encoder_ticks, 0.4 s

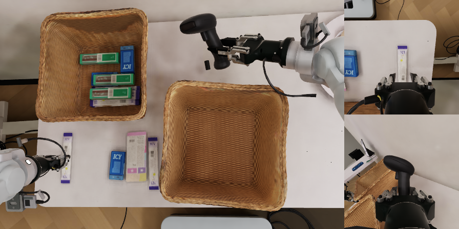R joints 9 72 -71 29 95 -15 -52, 721 10 181, 29 87 -40, 71 -48 -52, 35. L joints -44 -36 135 -84 53 -22 5, 438 477 37, 18 1 -98, -1 100 1, 44. Camera 433 45 905, 15 10 -98, 0 -99 -10
2148,2869,1246,2381,3132,1872,1458,35,1543,1635,3581,1087,2652,1800,2106,44

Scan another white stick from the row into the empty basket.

2148,2869,1246,2381,3132,1872,1458,0,1569,1629,3575,1099,2650,1813,2098,45
